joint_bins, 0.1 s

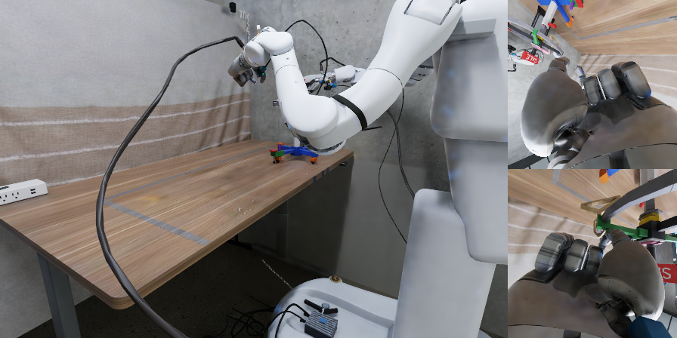R joints -45 -78 -4 -63 13 48 31, 556 -461 300, 26 43 -86, -96 0 -29, 0, tips -41 -157 227, -41 -161 226, -20 -142 134, 1 -143 131, 21 -149 123. L joints 33 34 18 -134 11 40 -39, 532 -11 368, -1 -72 -69, 100 -1 0, 18, tips -63 151 217, -62 177 218, -32 149 122, -11 151 120, 9 157 112. Camera -16 916 329, 50 -82 -27, -85 -52 0

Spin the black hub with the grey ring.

128 128 128 128 128 129 128 0 128 128 128 128 128 128 128 128 128 128 128 128 128 128 128 128 128 128 128 128 128 128 53 128 128 128 128 128 128 128 128 128 128 128 128 128 128 128
